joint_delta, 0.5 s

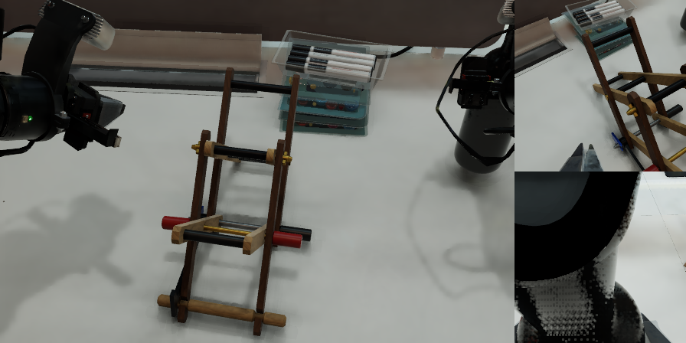R joints -2 126 103 0 0 0, 651 -308 169, 90 -1 -43, -1 -100 0, 68. L joints -14 93 74 -12 17 11, 469 145 227, 72 -47 -50, -54 -84 2, 0. Camera -28 -56 625, 72 7 -69, 10 -100 0

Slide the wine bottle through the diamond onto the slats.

R500500500501498500459 L537494514489554535500
